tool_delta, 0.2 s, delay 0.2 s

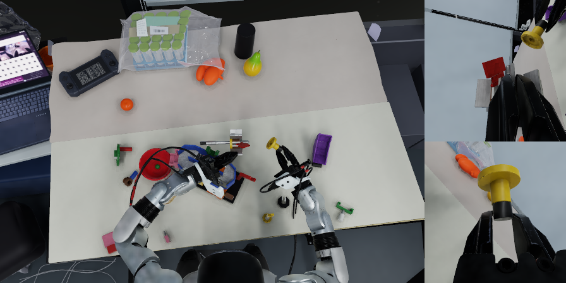R 199 897 315, -41 4 91, 61 -73 31, 16. L 54 838 281, 88 0 47, 9 98 -18, 3. Camera 1021, -1 93 36, 100 1 0

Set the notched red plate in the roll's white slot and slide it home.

R458477494474462576484 L500500500500500500497
